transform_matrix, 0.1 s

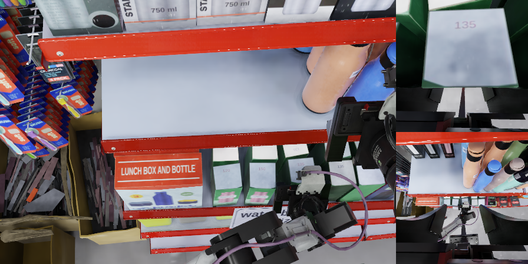R 240 -238 306, 86 -5 -51, -7 -100 -1, 87. L 270 -255 -230, 84 -4 -54, -6 -100 -3, 86. Camera 18 32 884, 38 -4 -93, -11 -99 0
right matrix: 0.507 -0.066 0.860 0.240 -0.039 -0.998 -0.053 -0.238 0.861 -0.006 -0.508 0.306; gripper: 0.087
left matrix: 0.535 -0.061 0.843 0.270 -0.059 -0.998 -0.035 -0.255 0.843 -0.031 -0.537 -0.230; gripper: 0.086

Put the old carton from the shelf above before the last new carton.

right matrix: 0.507 -0.065 0.860 0.240 -0.037 -0.998 -0.054 -0.238 0.861 -0.005 -0.508 0.306
left matrix: 0.520 -0.063 0.852 0.251 -0.048 -0.998 -0.044 -0.261 0.853 -0.018 -0.522 -0.213; gripper: 0.087
